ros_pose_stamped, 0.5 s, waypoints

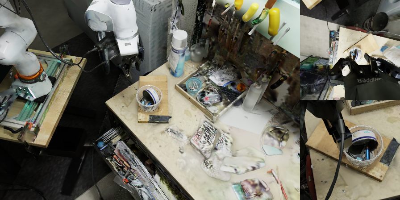R 556 -45 193, 9 -5 -99, 43 90 -1, 55. Camera 791 -768 1068, -13 56 -82, 98 22 0
pose: {position: {x: 0.5560, y: -0.0451, z: 0.1930}, orientation: {x: 0.218, y: 0.974, z: -0.015, w: 0.051}}
gripper: {position: 0.0553}

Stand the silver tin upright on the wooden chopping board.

pose: {position: {x: 0.6341, y: -0.0604, z: 0.1363}, orientation: {x: 0.335, y: 0.942, z: 0.000, w: -0.002}}
gripper: {position: 0.0556}
